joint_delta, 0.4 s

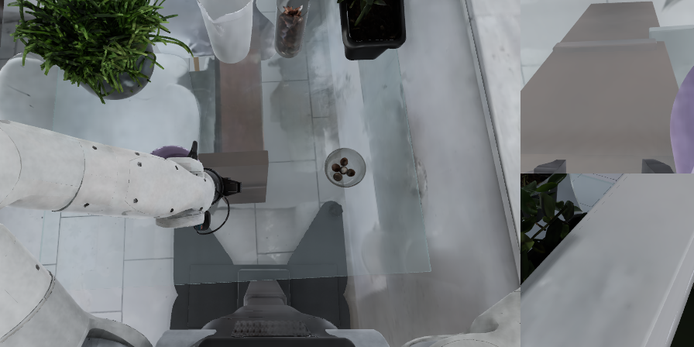R joints -13 -28 61 -45 10 37 80, 563 -500 409, 72 41 -56, 50 -87 1, 80. L joints 137 73 -110 -133 5 10 -23, 305 119 99, 23 -7 -97, 1 100 -7, 31. Camera 157 12 855, 22 0 -97, 0 -100 0

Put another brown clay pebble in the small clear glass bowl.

R500500500500500500500501 L453443623453609518524501
